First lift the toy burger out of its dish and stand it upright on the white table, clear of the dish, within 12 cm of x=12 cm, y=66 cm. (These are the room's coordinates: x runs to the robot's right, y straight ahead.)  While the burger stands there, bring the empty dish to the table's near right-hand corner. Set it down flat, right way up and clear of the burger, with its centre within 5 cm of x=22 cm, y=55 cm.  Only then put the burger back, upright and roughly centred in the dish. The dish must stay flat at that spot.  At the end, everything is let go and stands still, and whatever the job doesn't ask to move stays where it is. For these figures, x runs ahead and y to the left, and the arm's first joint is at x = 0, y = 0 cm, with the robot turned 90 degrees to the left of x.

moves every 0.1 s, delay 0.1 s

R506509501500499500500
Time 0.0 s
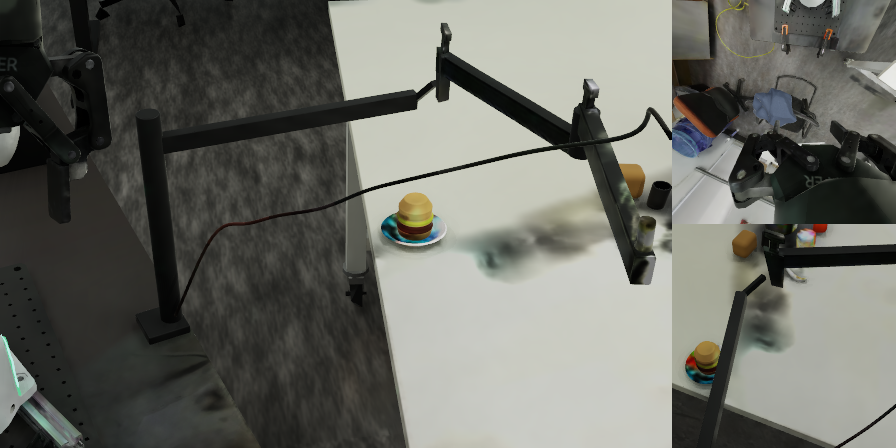C533 R447580370495596473582519554088e381532483

R512517502499497500500
R521528503499495499500
R527536504498494499500
R529538505499494499500
R530539506499495499500
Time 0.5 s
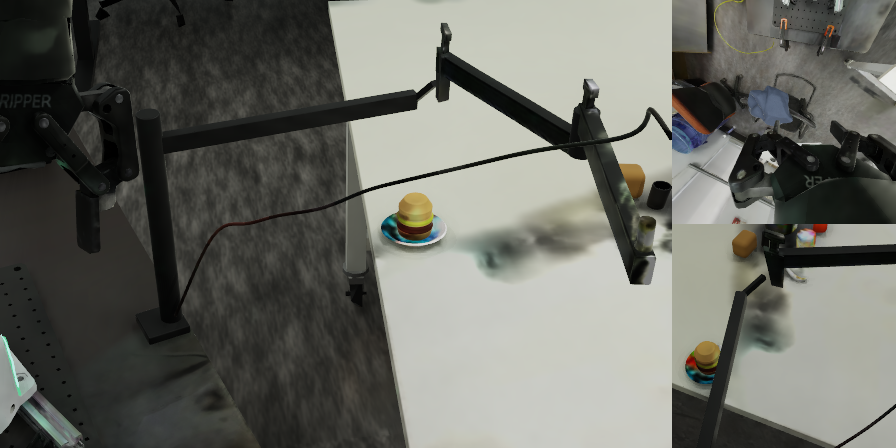C533 R452587370496596472578521559088e381531482

R531539506499495498500
R532540505498495498500
R524530504499497498500
R524530505499497498500
R526531505499497498500
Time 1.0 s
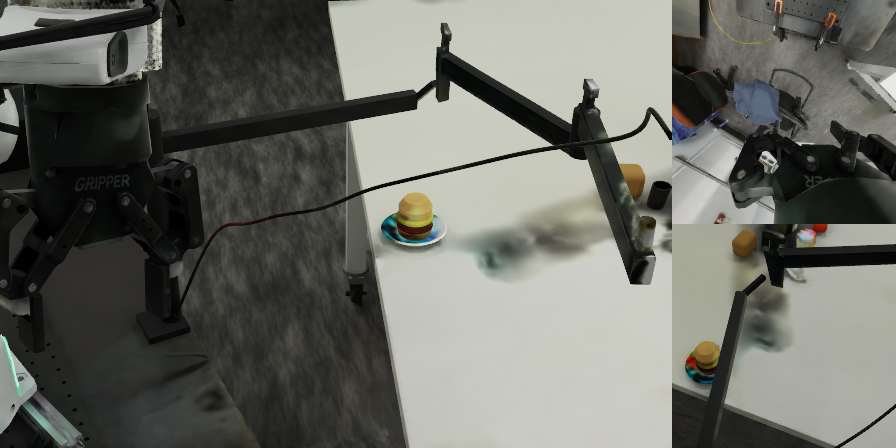C533 R462601371498595470573522564088e382529479

R529536506499496498500
R524529505499497498500
R525531506499497498500
R527531506499496498500
R530535507499495498500
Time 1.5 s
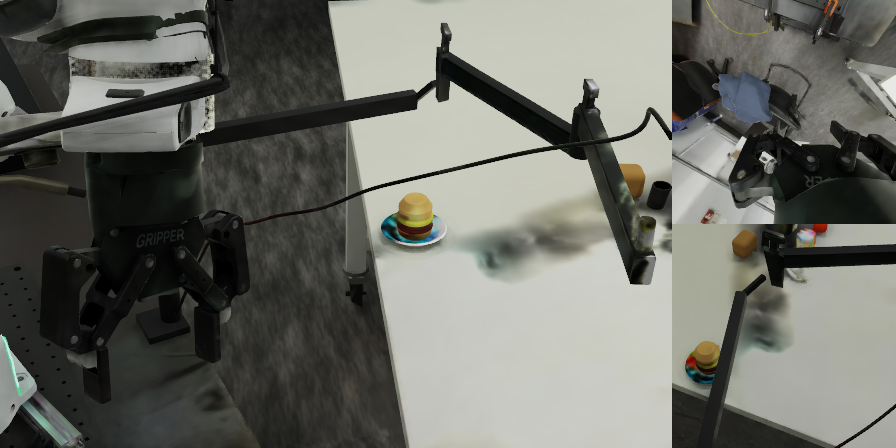C533 R470613372500595469569523568088e386526474

R524528506499496498500
R526529507499495498500
R528530507499494498500
R532533509499493498500
R525527508499495499500
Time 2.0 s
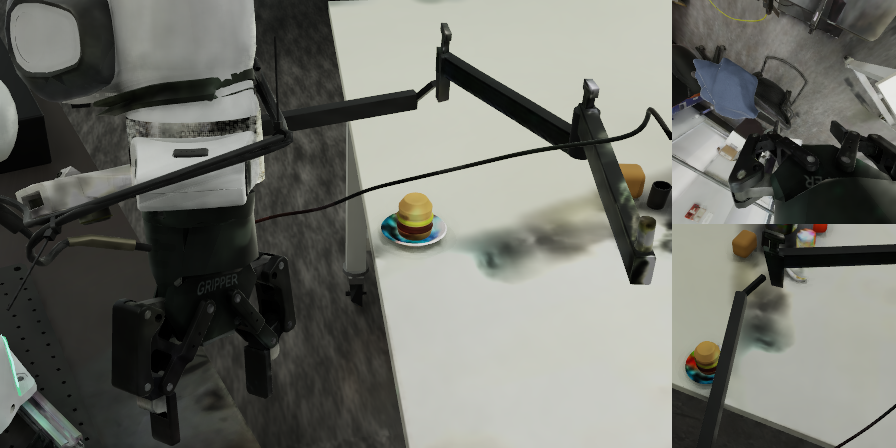C533 R480624374505595468564522574088e391523468

R527527508499494499500
R529526509498492499500
R533529510498491498500
R526523508498493499500
R528524509499492498500
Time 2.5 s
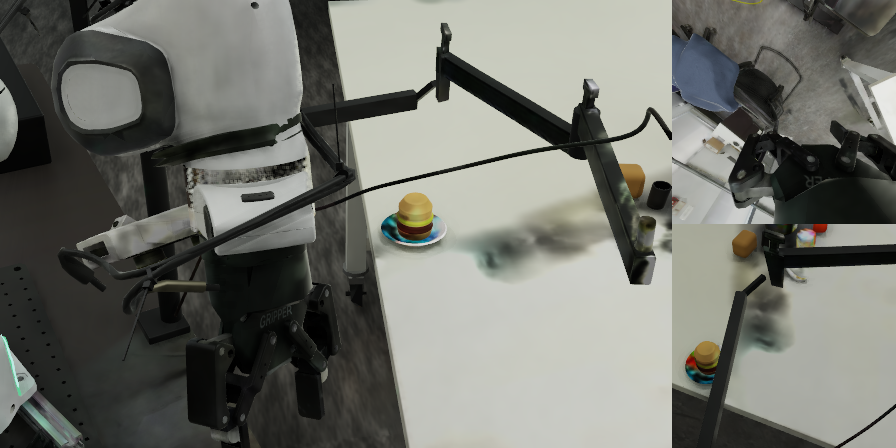C533 R490634379510594468556522580088e398520460

R531523509498491498500
R536524511498489498500
R529519508499492498500
R533518510500491498500
R537516512500489497500
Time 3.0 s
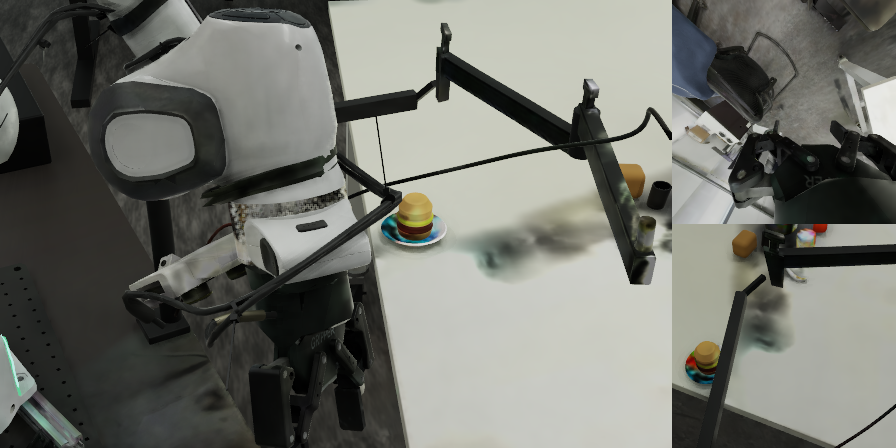C533 R500643384515593468545522587088e406519452

R542518515499487497500
R534514512500490497500
R535513514501489497500
R538512516501487497500
R542512519500486496500
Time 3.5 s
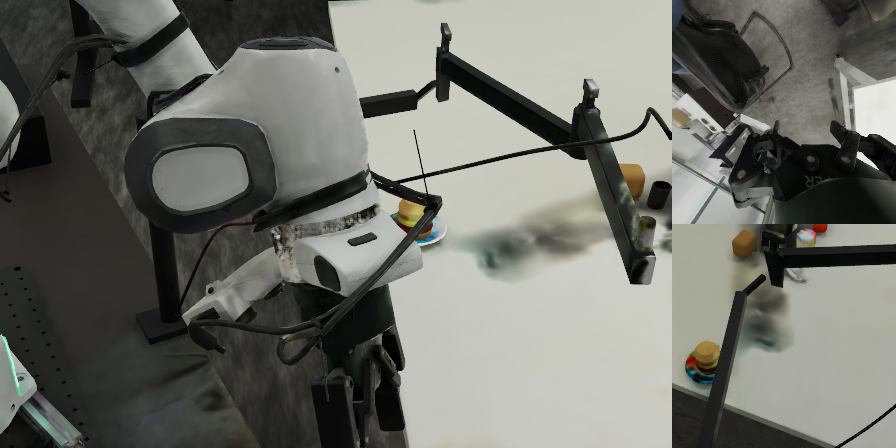C533 R511649389522593470531523592088e413520442

R544513523501485496500
R545513525502484495500
R544512525503485495500
R543512527504484495500
R543513530504484495500
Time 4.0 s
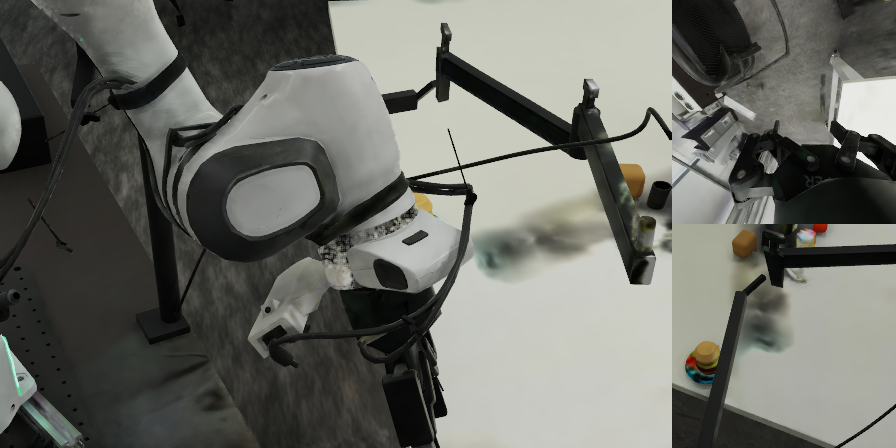C533 R524654398531592475511523597088e419522429

R541512531504484495500
R539513533504484495500
R538514533504484495500
R535514532504485495500
R533514534505485494500
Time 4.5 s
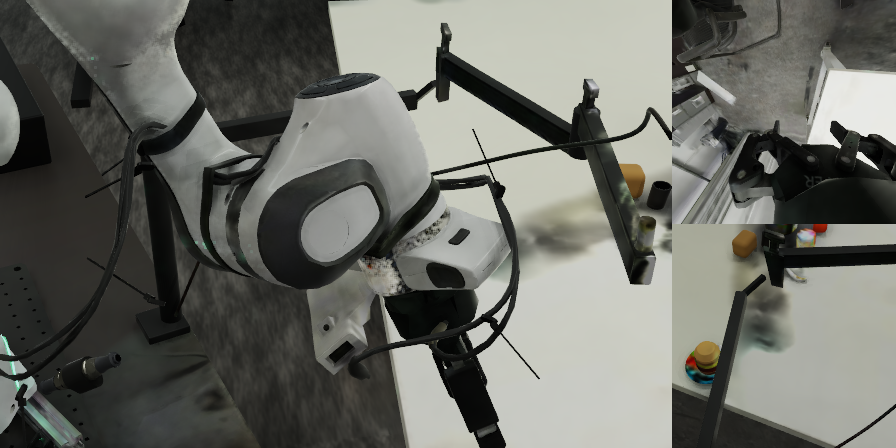C533 R536659411540591486490519598088e427528417

R532515536506484494500
R530514535506485494500
R528515537507485494500
R527515539508485493500
R525514539508485493500
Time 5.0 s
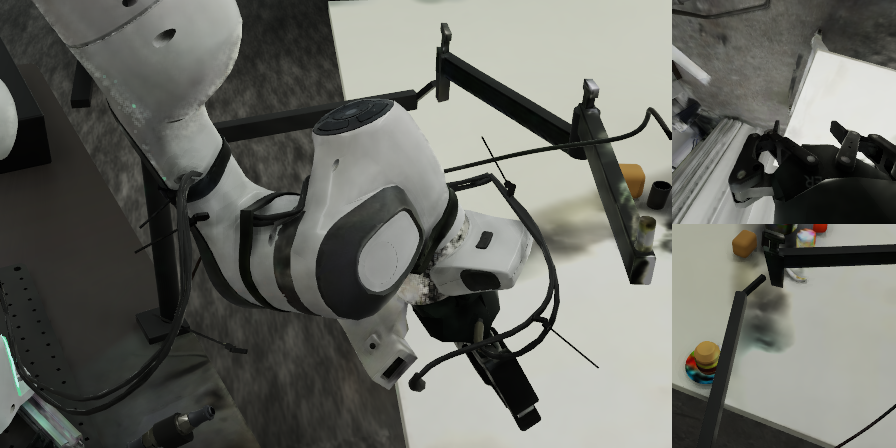C533 R545665425547588501472514595088e436535409

R523515540509486493500
R522515542510486493500
R520514541510486494500
R518514542510486494500
R516514544510486493500
